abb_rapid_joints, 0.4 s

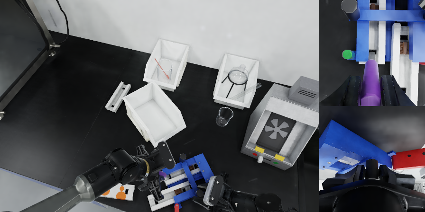R joints 7 108 -59 61 53 -116, 331 -96 66, 8 71 -70, -99 11 0, 22. L joints -33 103 -76 -11 47 24, 341 46 115, 27 -32 -91, -78 -63 -1, 17. Camera 171 -8 790, 51 16 -84, 30 -95 1
T_ROB_R: MoveAbsJ [7.4,108.2,-59.2,60.9,52.6,-115.9], vmax, fine, tool0;
T_ROB_R: g_MoveTo 22.0;
T_ROB_L: MoveAbsJ [-32.7,102.6,-75.7,-11.3,46.6,23.6], vmax, fine, tool0;
T_ROB_L: g_MoveTo 17.1;

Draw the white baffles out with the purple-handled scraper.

T_ROB_R: g_MoveTo 0.0;
T_ROB_L: MoveAbsJ [-31.3,97.9,-69.6,-11.3,46.4,25.4], vmax, fine, tool0;
T_ROB_L: g_MoveTo 0.0;
